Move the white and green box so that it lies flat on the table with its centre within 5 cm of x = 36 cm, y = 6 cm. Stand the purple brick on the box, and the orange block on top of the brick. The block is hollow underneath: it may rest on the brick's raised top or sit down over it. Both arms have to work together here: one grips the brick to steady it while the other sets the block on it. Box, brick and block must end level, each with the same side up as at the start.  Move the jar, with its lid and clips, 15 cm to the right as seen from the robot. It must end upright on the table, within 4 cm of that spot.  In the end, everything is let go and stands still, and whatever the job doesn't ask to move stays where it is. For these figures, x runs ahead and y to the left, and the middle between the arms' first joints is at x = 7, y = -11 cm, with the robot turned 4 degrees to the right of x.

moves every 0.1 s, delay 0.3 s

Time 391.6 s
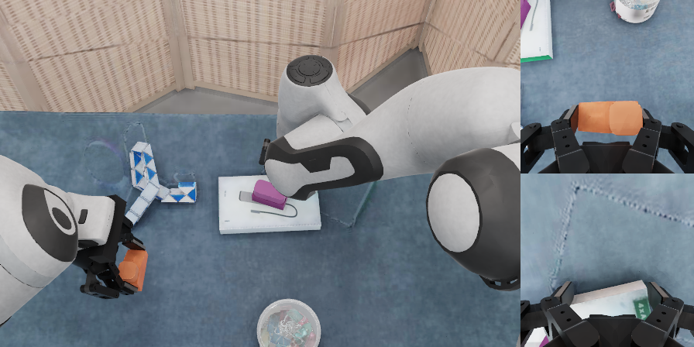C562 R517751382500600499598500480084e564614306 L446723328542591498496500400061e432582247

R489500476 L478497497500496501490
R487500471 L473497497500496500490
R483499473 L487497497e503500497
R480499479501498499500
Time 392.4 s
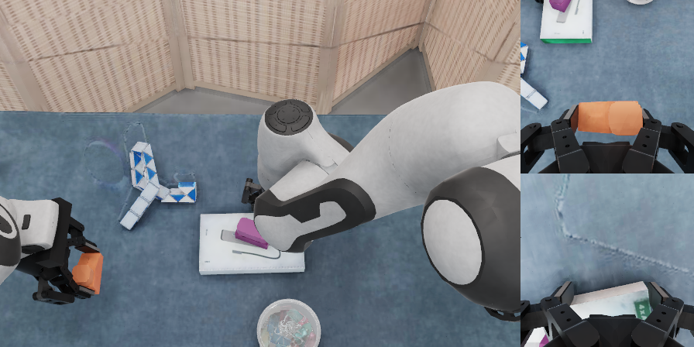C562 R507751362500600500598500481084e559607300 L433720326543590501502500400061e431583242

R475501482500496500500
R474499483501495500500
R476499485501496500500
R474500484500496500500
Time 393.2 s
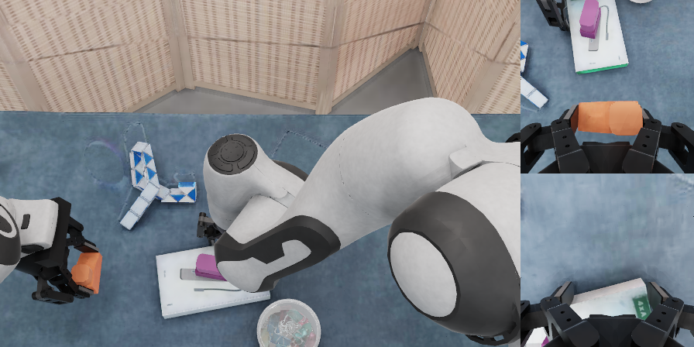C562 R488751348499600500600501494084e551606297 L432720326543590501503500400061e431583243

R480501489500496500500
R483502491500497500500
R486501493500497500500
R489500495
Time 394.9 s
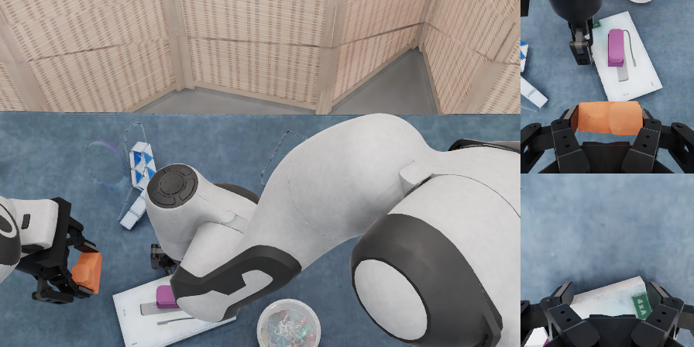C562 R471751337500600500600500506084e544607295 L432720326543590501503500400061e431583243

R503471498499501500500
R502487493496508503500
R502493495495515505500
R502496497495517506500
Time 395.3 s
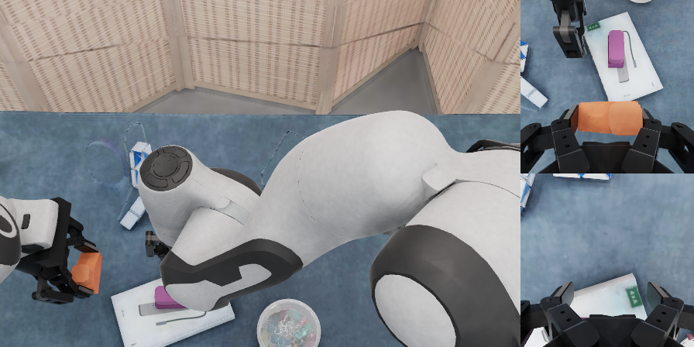C562 R470740338500600500600500505084e546603291 L432720326543590501503500400061e431583243

R501495494495516506500
R500495492494516505494
R502495494494517505494
R501495494495517506494
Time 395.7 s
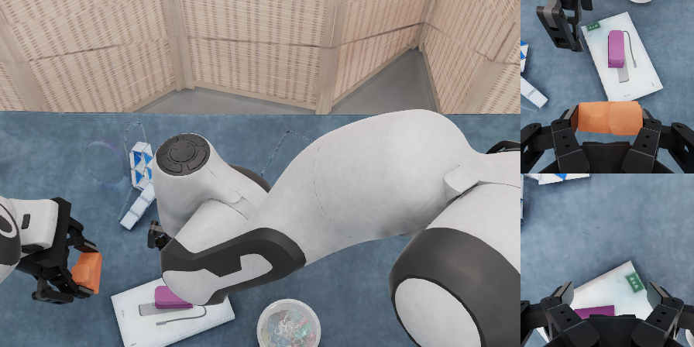C562 R470738336492599493598507481084e549601290 L432720326543590501503500400061e431583243

R501495493495516506500
R502496491495516505495
R501496492495516505500
R501496493495517506500
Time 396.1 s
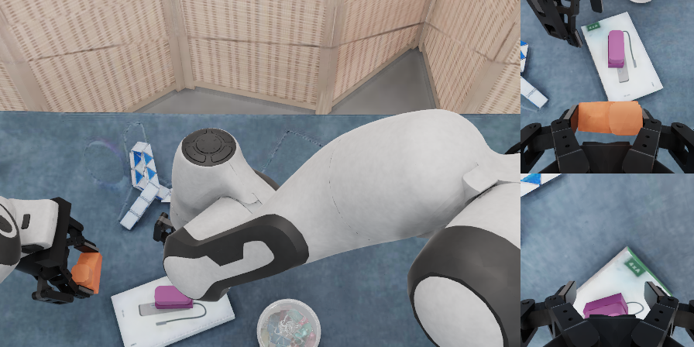C562 R471736334482598488589511456075e552599289 L432720326543590501503500400061e431583243

R502496492495517506500
R502496493495516506495
R502496492495516505495
R501496492495517505494
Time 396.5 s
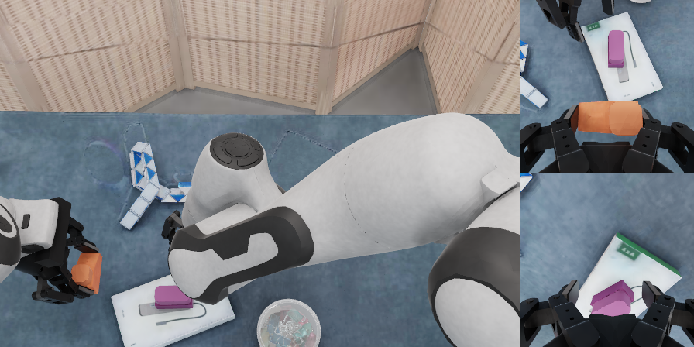C562 R471735331471595486574513434073e556598288 L432720326543590501503500400061e431583243

R502496492495517505500
R502496492495517506500
R502497493495517506500
R501497493495516506500
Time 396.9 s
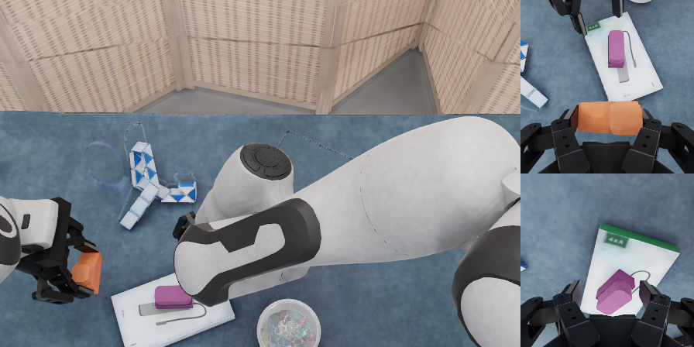C562 R471733328461591487554511417065e560597288 L432720326543590501503500400061e431583243

R501497492495516505500
R501497493495517505493
R501497493496516505493
R501499495498509503500
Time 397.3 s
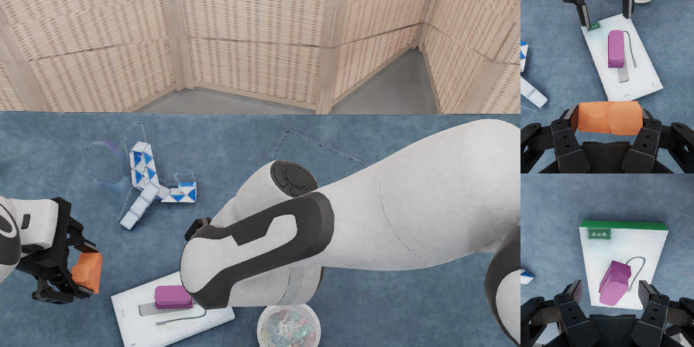C562 R471732325451587490531507405065e565598289 L432720326543590501503500400061e431583243

R502498496497510503500
R501497496496514504500
R502498495498510504500
R503501497500503501500
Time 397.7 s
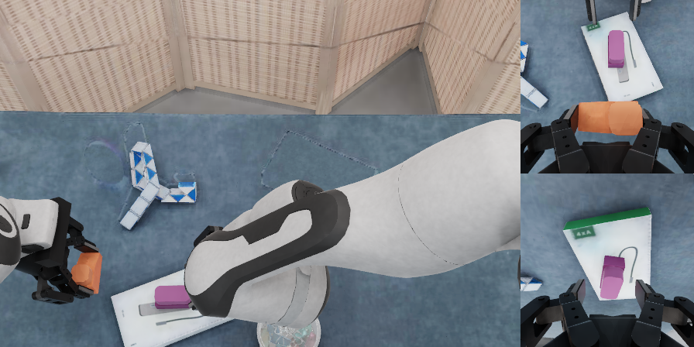C562 R472731323446584495512502401058e571600292 L432720326543590501503500400061e431583243

hold
hold
R501501499
R502501499
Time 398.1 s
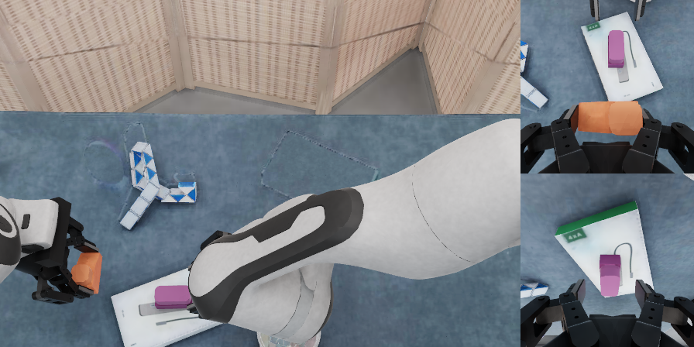C562 R472731323443582498503501400058e574603295 L432720326543590501503500400061e431583243

hold
hold
hold
hold
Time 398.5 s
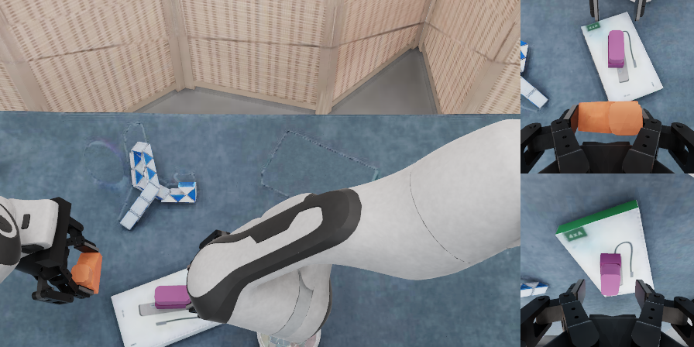C562 R472731322443582498503500400058e573603296 L432720326543590501503500400061e431583243

R496508499500501500500 L513503497
R491516499500503500500 L525505495
R489522499 L536507495
R492522500 L536506495
R497512502 L522504497
R497512502 L522505497501500500490
R496513501 L524506498
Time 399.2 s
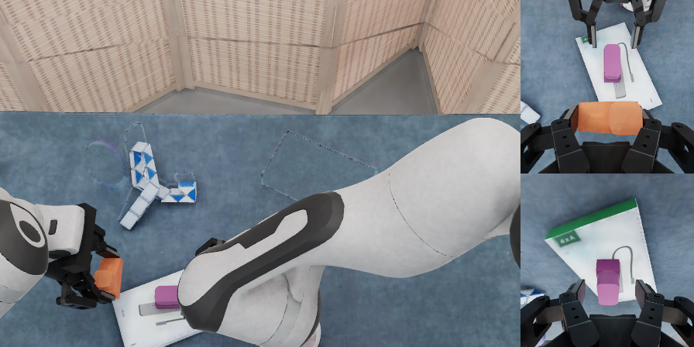C562 R469738321443582500501500400058e571609301 L444723324543590500502499400061e431582243

R496514500 L524507497
R498507501500500501460 L517508499
R499501502500500501460 L513506500
R499499501500500500460 L515506500
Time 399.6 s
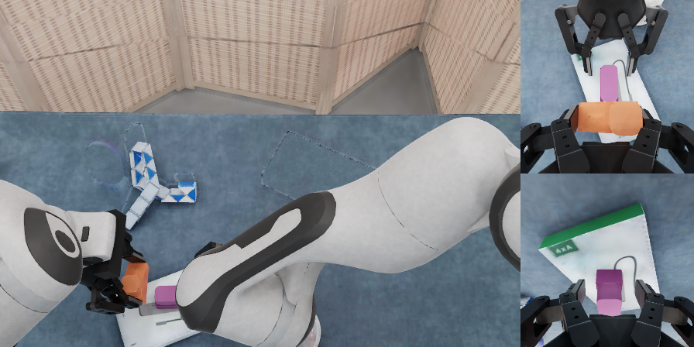C562 R468743321443582500501500400058e570613305 L454725323543590500501500400061e432582244

R499500499499500500460 L509505500
R499500499499500500466 L506505500
R499501500500500500471 L506504500
R500501501500500500471 L508504500
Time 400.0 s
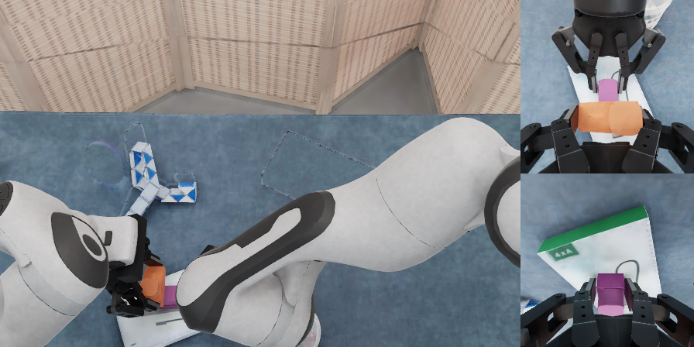C562 R468743322443582500501500400029e570615307 L459728322543590500502500400061e433582248

R500501500500500500471 L507504501
L506504501e509500508
L506505501
L504504500
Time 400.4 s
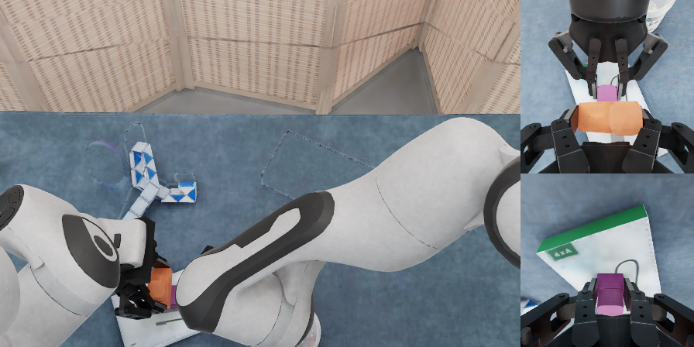C562 R468743322443582500501500400029e570615307 L461729322543590501502500400061e435582251

L502501501
hold
hold
hold
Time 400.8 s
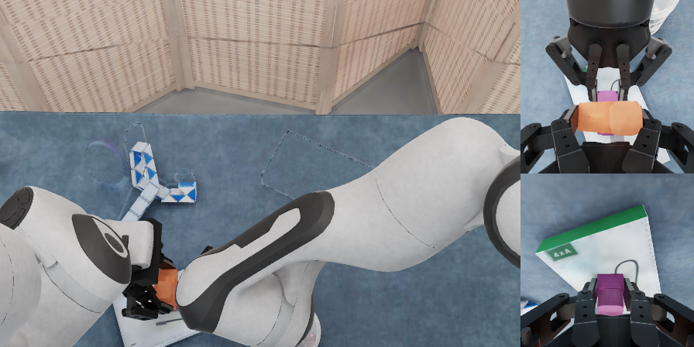C562 R468743322443582500501500400029e570615307 L463730322543590501502500400061e437582253

hold
L501502500
L502505500
L502507500
L501507501
L501505502
L500506501
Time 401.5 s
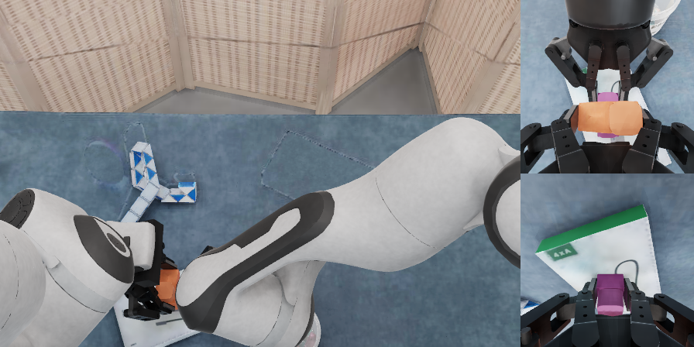C562 R468743322443582500501500400029e570615307 L464732322543590501502500400061e438582255

L500507501
L500507501
R499498500 L500500500
R498498499 L500500500
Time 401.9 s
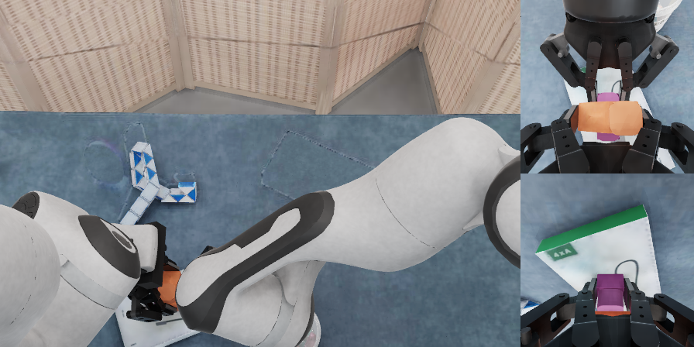C562 R468743322443582500500500400029e570615307 L464734323543590501502500400061e440582258

R498498499 L500499500
hold
hold
L499500499500500500524
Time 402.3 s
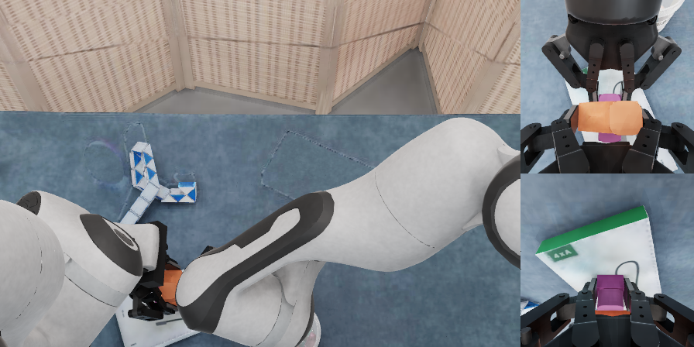C562 R468743322443582500501500400029e570615307 L464734323543590501502500400061e440582258

L499500499500500500524
L499500499500500500524
R502501501 L499500499500500500518
R504502501500500499529 L491487499500500500509
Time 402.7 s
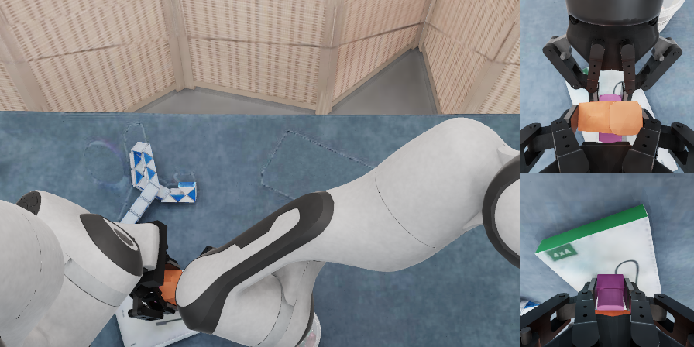C562 R467743321443582500501500400029e570615307 L464734323543590501502500400067e440582258

R502501500500499500529 L482476499
R501500500500500500529 L482475499
R500500500500500500520 L485478502
R500500500500500500511 L487478507
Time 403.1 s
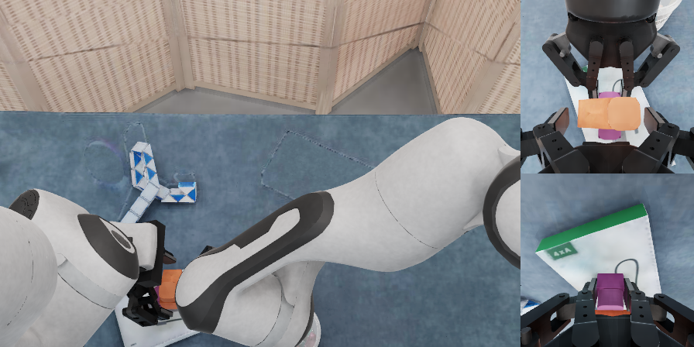C562 R468743322443582499501500400038e570615307 L461729323543590502502501400085e437582253

L486472512
R513483500 L484469513
R527465500 L485470515
R530464499 L492481512
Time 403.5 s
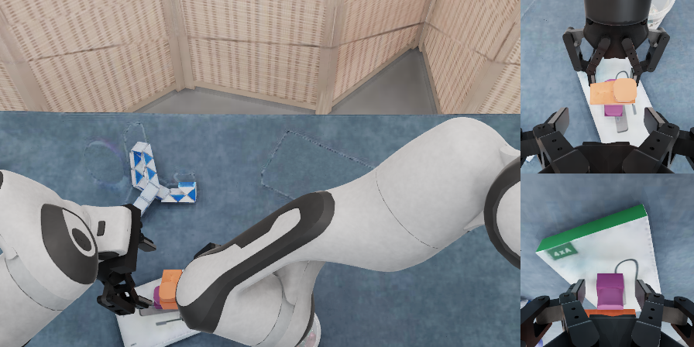C562 R468743322443582499501500400058e572612304 L455719326543590502502501400085e433583240

R520478498 L498493503
R506489498 L502504496
R506490499 L501502500
R508491499 L500499502
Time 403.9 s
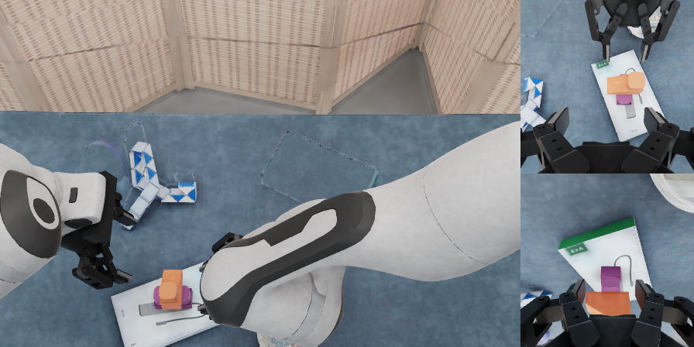C562 R477731322443582500501500400058e578602294 L451711330543590501502500400085e432583235

R506493500
R505494499
R505495499
R505494499
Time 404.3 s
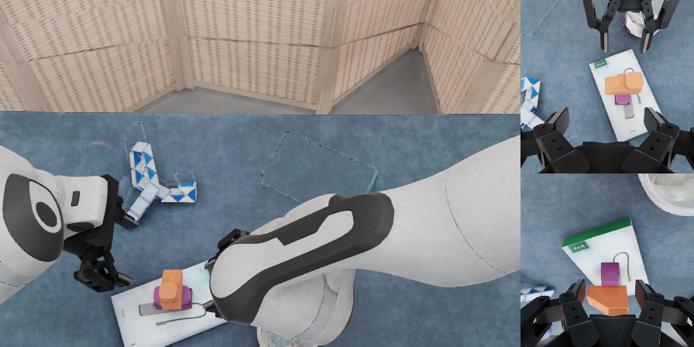C562 R479728322443582500501500400058e581599290 L451711330543590501502501400085e433583235

R504494500 Le506499502
R503497500 Le506499501
R502499499
hold
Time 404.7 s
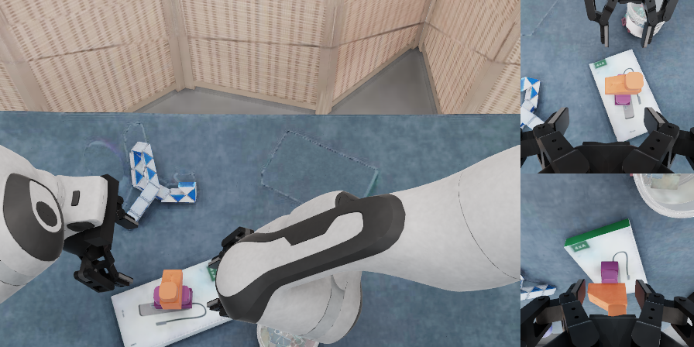C562 R481726322443582500501500400058e582598287 L451711330543590501502500400085e433583235

hold
hold
hold
hold
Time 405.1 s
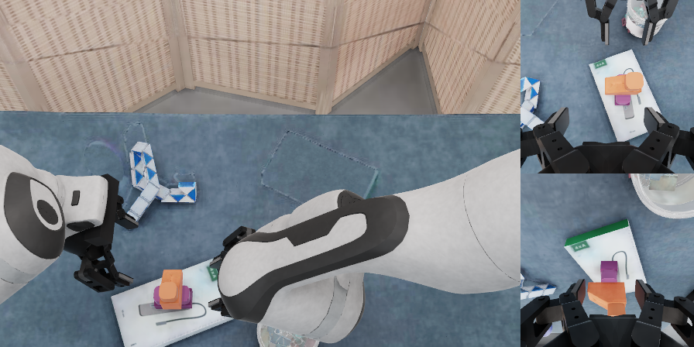C562 R481725322443582499501500400058e582597286 L451711330543590501502500400085e434583235

hold
hold
hold
hold
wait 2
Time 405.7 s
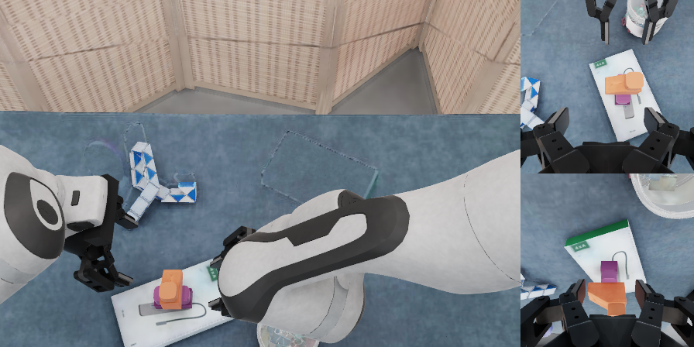C562 R482725322443582499501500400058e582597286 L451711330543590501502500400085e434583235

hold
hold
hold
hold
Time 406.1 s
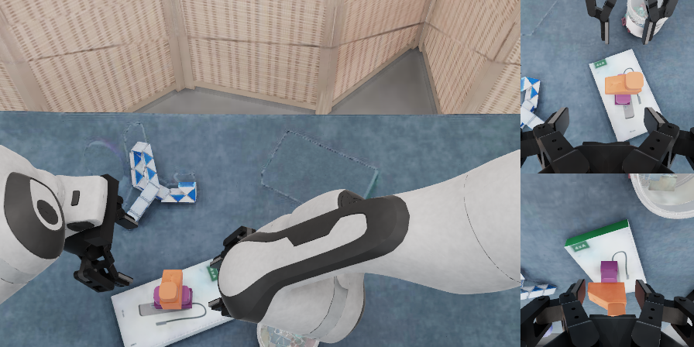C562 R482725322443582499501500400058e582597286 L451711330543590501502500400085e434583235

done
